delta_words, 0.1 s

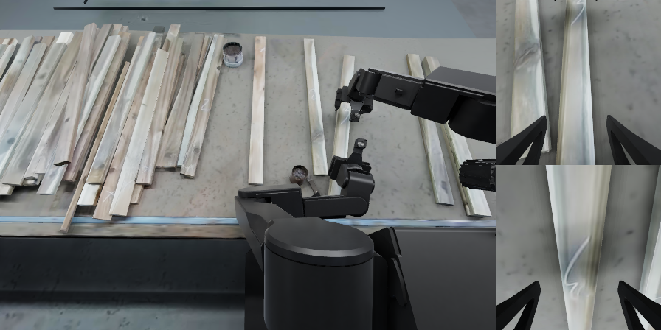R 375 697 585, 3 99 11, -97 1 25, 79. L 316 687 353, 19 68 70, 97 -1 -25, 63. Camera 752, -1 89 45, 100 1 0

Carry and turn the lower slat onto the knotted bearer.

R right 2 down 1 away 2 tipaway 0 open 1 L left 1 down 10 near 1 tipnear 1 ccw 1 tipleft 1 close 1
